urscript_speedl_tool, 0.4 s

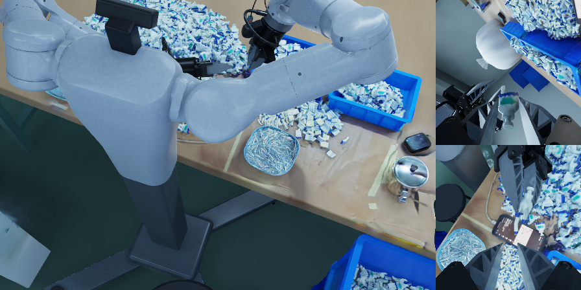R 87 1025 761, -38 91 -17, -15 12 98, 17. L 29 1037 774, 99 2 13, -10 74 67, 24. Camera 1225, 0 89 45, 100 0 0

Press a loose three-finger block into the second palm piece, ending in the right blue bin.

speedl(in_tool([-0.223, -0.125, 0.014, -0.15, -0.47, -0.42]), a=5) # right
rq_move(205) # right
speedl(in_tool([0.000, 0.000, 0.000, 0.00, 0.00, 0.00]), a=5) # left
rq_move(255) # left
